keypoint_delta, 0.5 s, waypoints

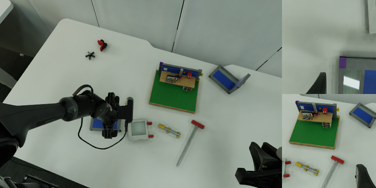R 253 399 46, 0 65 76, 100 4 -3, 20. L -102 689 194, 16 98 9, -2 9 -100, 98. Camera 733, 0 92 40, 100 0 0

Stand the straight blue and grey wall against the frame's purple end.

R500500500496500500505500500 L478496509461495474472515484
